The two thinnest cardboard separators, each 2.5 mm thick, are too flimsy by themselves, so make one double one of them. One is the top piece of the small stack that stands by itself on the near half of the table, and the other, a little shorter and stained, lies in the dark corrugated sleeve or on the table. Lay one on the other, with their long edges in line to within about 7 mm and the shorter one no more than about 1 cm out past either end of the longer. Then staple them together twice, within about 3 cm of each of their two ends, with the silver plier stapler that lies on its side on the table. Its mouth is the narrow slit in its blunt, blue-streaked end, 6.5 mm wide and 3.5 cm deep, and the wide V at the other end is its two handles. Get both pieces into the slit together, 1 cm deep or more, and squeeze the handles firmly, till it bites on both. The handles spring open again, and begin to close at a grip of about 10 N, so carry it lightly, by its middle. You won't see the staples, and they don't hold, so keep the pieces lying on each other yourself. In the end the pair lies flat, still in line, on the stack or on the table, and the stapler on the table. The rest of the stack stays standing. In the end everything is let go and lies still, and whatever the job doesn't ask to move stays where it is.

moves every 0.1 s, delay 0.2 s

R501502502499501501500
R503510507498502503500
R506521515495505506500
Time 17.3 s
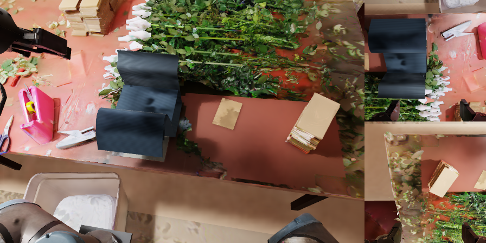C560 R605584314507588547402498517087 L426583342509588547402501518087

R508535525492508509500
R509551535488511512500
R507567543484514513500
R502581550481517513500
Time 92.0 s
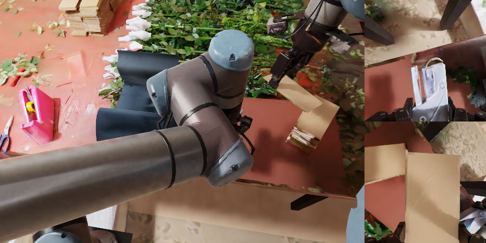C560 R555633351472594479425465444077 L516653326501600500409500542052

L510525499500509500490
L510525500500509500490
L508521500500507500490
L508522500500507500490
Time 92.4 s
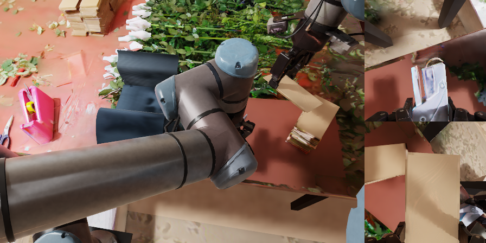C560 R555633351472594479425465444077 L519658326501600500412500548052

L507522500500507501490
L507524500500508501490
L506525500500509501490
L506526500500509500490
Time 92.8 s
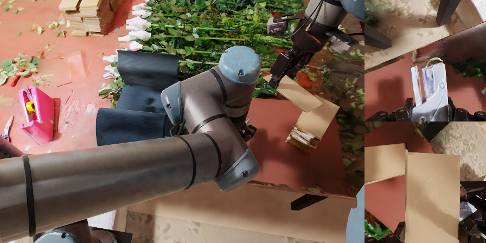C560 R555633351472594479425465444077 L521663327501600500415501553052

L506526500500509500490
L506526500500508500490
L505523500500507500490
L504521500500507501490
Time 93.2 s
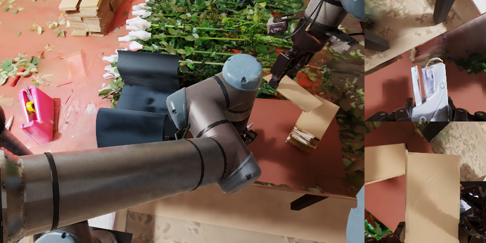C560 R555633351472594479425465444077 L523668327501600500419500559052

L503520500500506501490
L502519501500506501490
L502518501500506501490
L502517501500505500490
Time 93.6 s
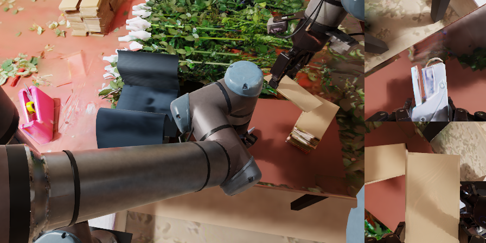C560 R555633351472594479425465444077 L524673327500600500423500564052

L501515500500505500490
L501514500500504500490
L501513500500504500490
L501512500500504500490
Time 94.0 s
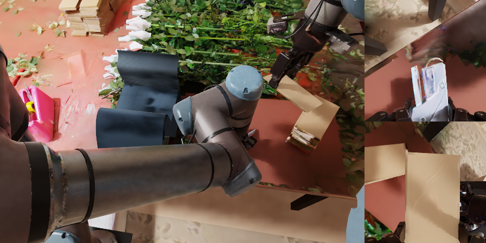C560 R555633351472594479425465444077 L525677327500600500426500567052

L501511500500503501490
L500510500
L500509500500502501490
L500508500
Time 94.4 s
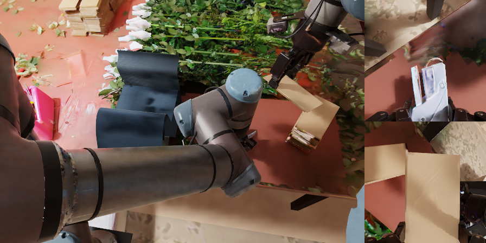C560 R555633351472594479425465444077 L525679327501600500428500569052

L500508500500502500490
L500507500
L500507499500502500490
L499507499
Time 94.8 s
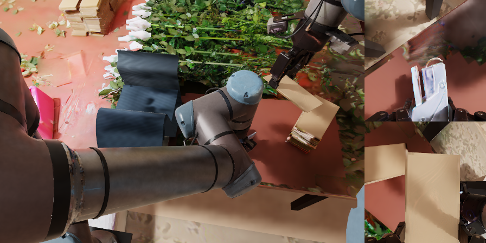C560 R555633351472594479425465444077 L525680327500600500429500570052

L499507499499502500490
L499507499
L499507500
L499507500500502501490
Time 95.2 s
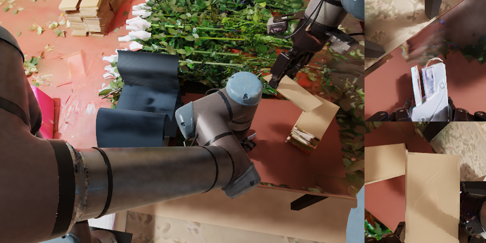C560 R555633351472594479425465444077 L526681327501600500430500571052

L499507500
L499506500
L500506500500502501490
L500506500
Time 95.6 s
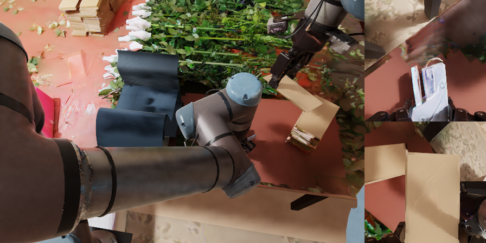C560 R555633351472594479425465444077 L526683327500600500431500572052

L500505500
L500504500
L500503500
L500502500
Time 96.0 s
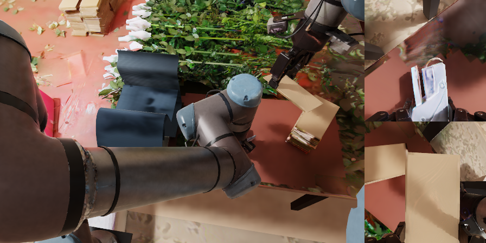C560 R555633351472594479425465444077 L526684327500600500432500573051

hold
hold
hold
hold
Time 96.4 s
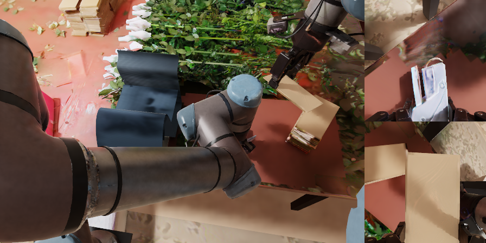C560 R555633351472594479425465444077 L526684328500600500432500573051

hold
L500501500
L500503500
L500504500
L500505500
L499505500
L499505499
L499505499
L499505499
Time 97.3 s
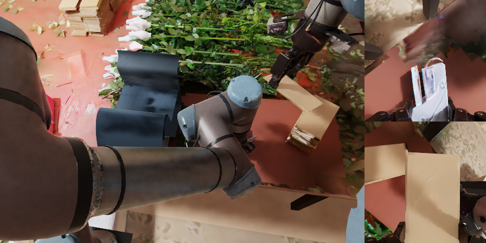C560 R555633351472594479425465444077 L526685328500600500432500573051

L499505499
L499504500
L499504500
L499504500
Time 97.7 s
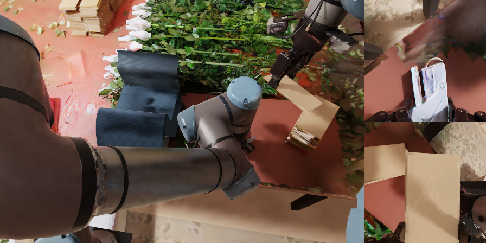C560 R555633351472594479425465444077 L526686328500600500432500573051

L499505500
L499505499
L499504499
L499503499
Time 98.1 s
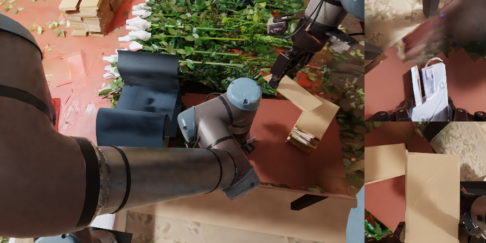C560 R555633351472594479425465444077 L526687328500600500432500573051

L499502500
L499501500
hold
L499501500500500500518
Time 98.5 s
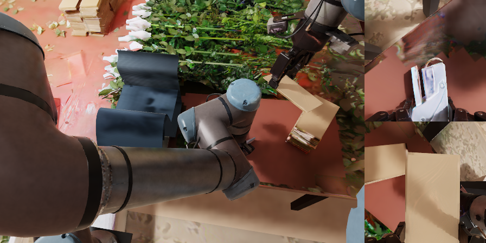C560 R555633351472594479425465444077 L526688328500600500432500573051

L499501499500500500518
L499501499500500500518
L499501499500500500518
L499500500500500500514
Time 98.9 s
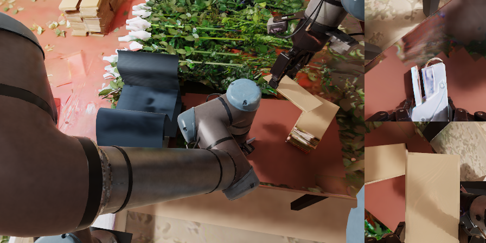C560 R555633351472594479425465444077 L526688328500600500432500573053

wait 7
L500494500
L500488500
L500482500
L501478500
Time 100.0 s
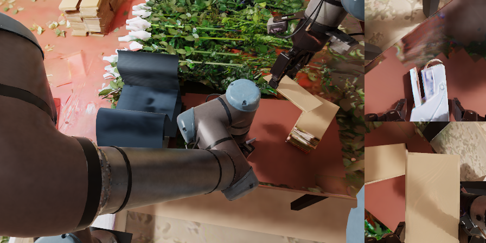C560 R555633351472594479425465444077 L525688327500600500432500573069

L502476500
L502475500500500500460
L502475500500500500460
L501478500500500500460
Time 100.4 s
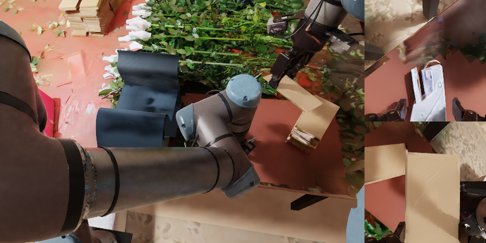C560 R555633351472594479425465444077 L525683327500600500432500573069

L501484500
L501489500500500500470
L501494501500500500484
L502497501
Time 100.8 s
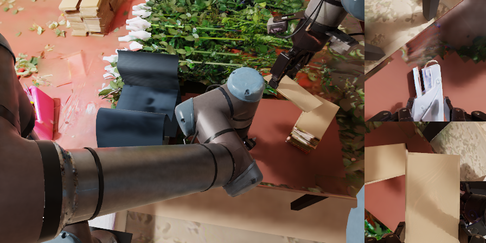C560 R555633351472594479425465444077 L525678327500600500432500573039

L502498501
hold
hold
hold
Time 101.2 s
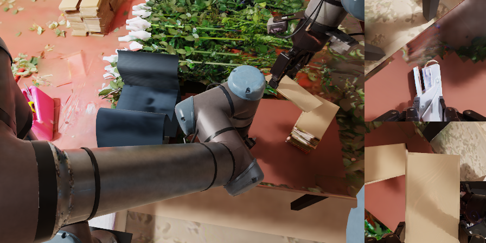C560 R555633351472594479425465444077 L525677327500600500432500573030

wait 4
L499500499
L499497498501498499500
L499492496502495498500
L498485494504491497500
L498478491505487495500
L497472489507483494500
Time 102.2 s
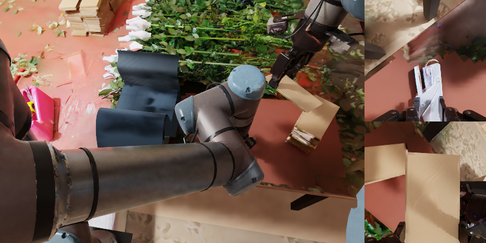C560 R555633351472594479425465444077 L526676327500600500431500572030

L495467487508479492500
L494463485508476490500
L492459483508473488500
L490457482508471486500
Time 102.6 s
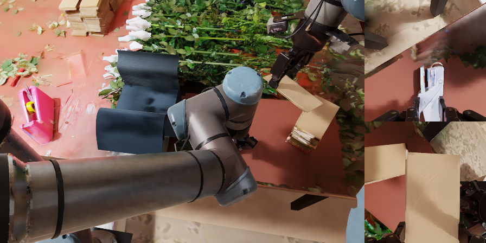C560 R555633351472594479425465444077 L525670325504600506422500562030

L488455481508468484500
L487455480507467482500
L485455480506465480500
L483457480504465478500
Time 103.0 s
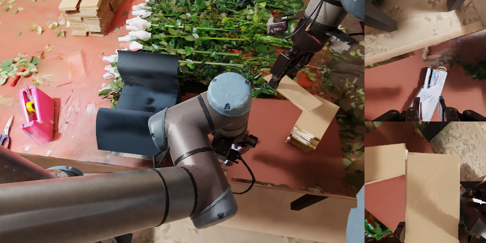C560 R555633351472594479425465444077 L523660321513598515410505542030

L482458481502464476500
L480461482501464475500
L480464483499465474500
L479467484497466473500
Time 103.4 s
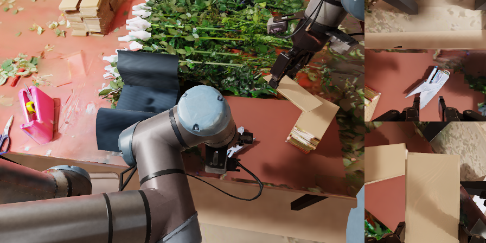C560 R555633351472594479425465444077 L519649316524594524403521515030

L479470486496468473500
L480473487495470474500
L481477489494472475500
L482480490493474476500
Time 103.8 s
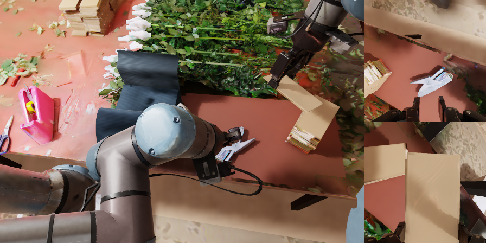C560 R555633351472594479425465444077 L514641312536588532410541487030

L484484491493477478500
L486487493493480480500
L488489494493483483500
L490492496494487486500
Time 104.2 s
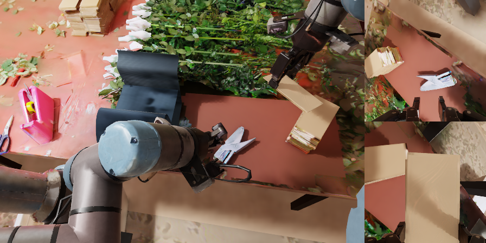C560 R555633351472594479425465444077 L510635310545581536425557466030

L493494497496490490500
L495497498497494493500
L497498499498496496500
hold
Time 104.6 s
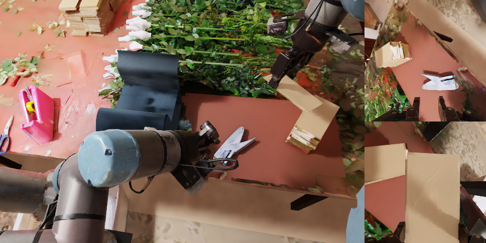C560 R555633351472594479425465444077 L507633309550577538437563455030

hold
hold
hold
hold
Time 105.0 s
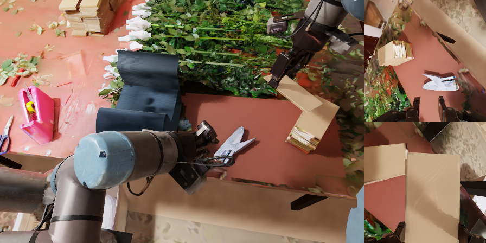C560 R555633351472594479425465444077 L507633309551577539440564452030

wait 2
R483507493498499504490
R443520473492498514490
R394534444483496526490
R402531447484497524490
R378533427478497529490
